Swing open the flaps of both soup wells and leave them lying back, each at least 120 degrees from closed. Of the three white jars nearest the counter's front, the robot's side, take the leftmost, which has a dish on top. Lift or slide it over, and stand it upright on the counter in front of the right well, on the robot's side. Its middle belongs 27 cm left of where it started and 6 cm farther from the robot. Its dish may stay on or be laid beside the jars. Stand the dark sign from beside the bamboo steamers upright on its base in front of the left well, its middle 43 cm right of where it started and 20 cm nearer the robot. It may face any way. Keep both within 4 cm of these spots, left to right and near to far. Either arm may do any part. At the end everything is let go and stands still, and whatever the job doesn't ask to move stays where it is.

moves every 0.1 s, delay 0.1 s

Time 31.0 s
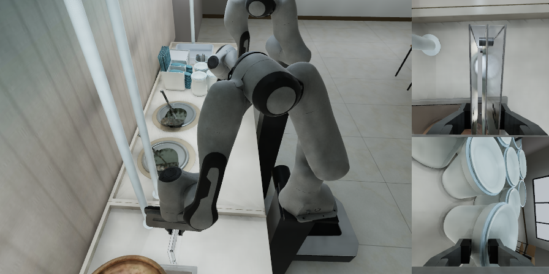C544 R538723606535572560536431563020e562583543 L474729354498599483599500488022e538588385

R500502501
R499502501
R500502501
R499502501
R497502486500505500490 L508501511500501500490
R494502471500511500490 L517501522500503500490
R493501472500511500490 L516500522
R488499465500513500490 L521498529500504501490
R486498461500515501490 L523497532500504502490
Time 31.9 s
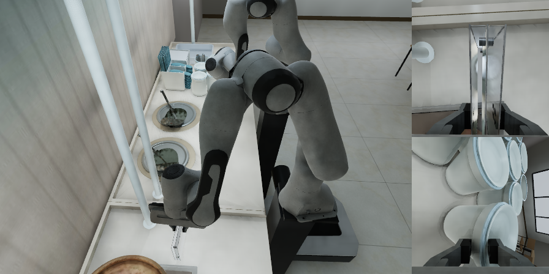C544 R538724599540571558540430559020e561583541 L478730359500599483599497484022e539587387

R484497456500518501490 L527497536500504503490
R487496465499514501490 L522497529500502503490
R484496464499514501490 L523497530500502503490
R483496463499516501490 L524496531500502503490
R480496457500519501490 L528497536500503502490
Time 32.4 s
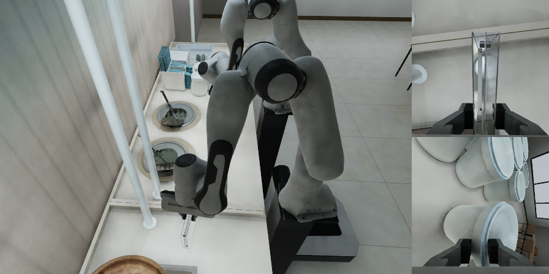C544 R533724586549571550549430551020e561584538 L486730370498599483598498479006e543585393

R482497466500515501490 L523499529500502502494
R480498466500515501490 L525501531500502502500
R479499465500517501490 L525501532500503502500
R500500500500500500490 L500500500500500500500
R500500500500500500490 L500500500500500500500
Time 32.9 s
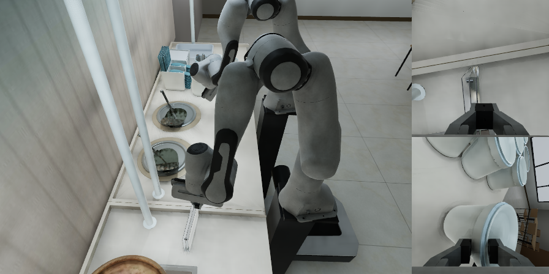C544 R527723574555572542557431544020e561585536 L494729381497599483596498473000e547582398

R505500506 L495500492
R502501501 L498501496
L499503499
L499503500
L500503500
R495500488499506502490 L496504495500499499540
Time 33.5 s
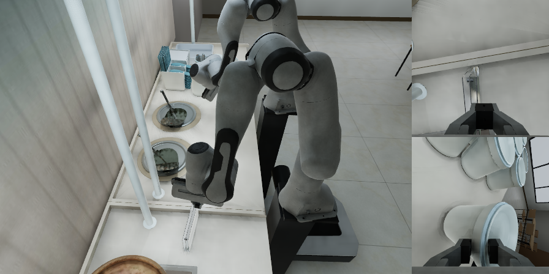C544 R529723576556571543555429544020e560585536 L493728380496599483597499474000e548581397

R491500476499511502490 L492504490500498499540
R483500463499516502490 L489504487500497500540
R477499455499519501490 L487505486500497500531
R476499460500517500490 L489506489499498500516
R473500462501518499490 L489507490499498499508
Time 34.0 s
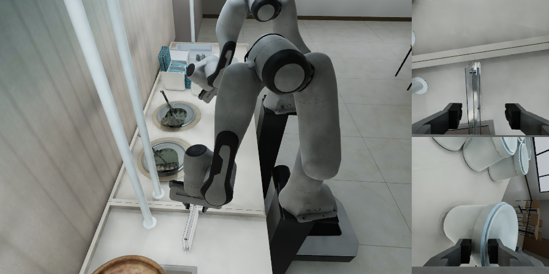C544 R525723565559574533564432537020e560586534 L491727376496599483597500478059e547582395

R471501464501519499490 L489509491499498499500
R473502468501518499490 L489510491
R473505470500517499490 L488514489500498499500
R475507472500516498490 L488518488500497499500
R482513479500512498490 L489527489
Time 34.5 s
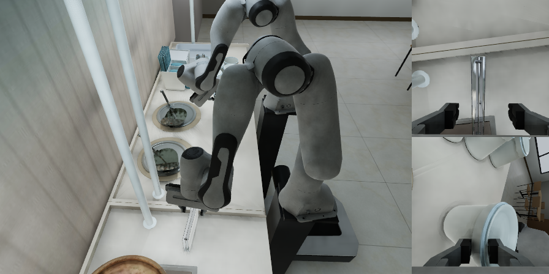C544 R516723553564574522570433524020e556590531 L488727372496598483598500480059e545583394

R487518487500508498490 L491536490
R493517493500505498490 L493543493
R496515496500504498490 L493547494
R496510496499504499490 L493539496
R495505496499504500490 L493529498
